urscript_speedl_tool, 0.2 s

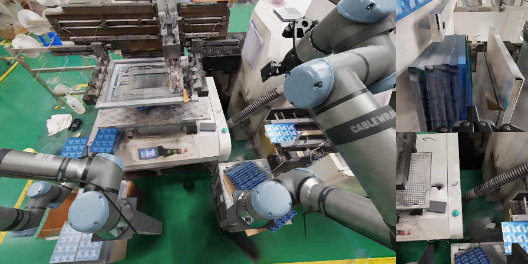R 291 369 486, -5 89 46, 100 0 10, 88. L -624 902 432, 36 1 93, 0 -100 1, 1. Camera 998, 2 83 56, 100 -2 0

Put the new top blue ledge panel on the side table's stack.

speedl(in_tool([0.000, 0.000, 0.000, 0.00, 0.00, 0.00]), a=5) # right
rq_move(0) # right
speedl(in_tool([0.007, 0.000, 0.011, 0.00, 0.00, 0.00]), a=5) # left
rq_move(255) # left
